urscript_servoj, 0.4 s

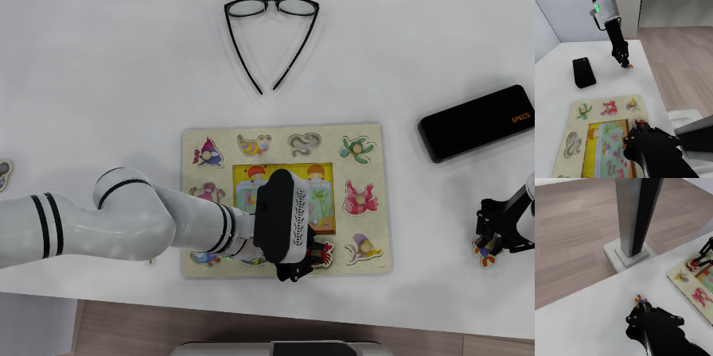R joints 41 84 -128 -52 -94 -84 40, 248 -269 47, -33 19 -93, 50 87 1, 12. L joints -48 -99 159 77 94 28 -134, 234 -32 33, -5 -58 -81, -100 8 0, 12. Camera 151 2 852, 23 4 -97, 1 -100 -4
servoj([0.7104, 1.4690, -2.2296, -0.9103, -1.6471, -1.4652, 0.6909]) # right
rq_move(204) # right
servoj([-0.8449, -1.7254, 2.7688, 1.3435, 1.6346, 0.4962, -2.3322]) # left
rq_move(205) # left

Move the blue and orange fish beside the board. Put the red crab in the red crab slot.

servoj([0.9400, 1.6299, -2.3744, -0.8776, -1.7540, -1.5396, 0.3558]) # right
rq_move(255) # right
servoj([-0.8399, -1.7280, 2.7651, 1.3426, 1.6364, 0.5005, -2.3299]) # left
rq_move(255) # left
